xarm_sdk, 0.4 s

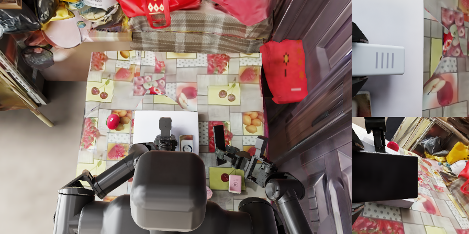R 310 -195 150, 50 76 -41, 35 -61 -71, 75. L 357 43 92, 53 4 -85, 6 -100 -1, 44. Camera 24 -21 1380, 32 2 -95, 7 -100 0
right.set_servo_cartesian([310.0, -194.9, 149.7, -120.1, -34.6, -14.9])
right.set_gripper_position(591)
left.set_servo_cartesian([357.2, 43.0, 92.4, -179.1, -32.1, 3.2])
left.set_gripper_position(349)

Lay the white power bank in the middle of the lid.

right.set_servo_cartesian([309.9, -195.0, 149.6, -120.0, -34.6, -15.0])
right.set_gripper_position(270)
left.set_servo_cartesian([357.0, 40.0, 83.2, -179.5, -32.1, 3.4])
left.set_gripper_position(0)
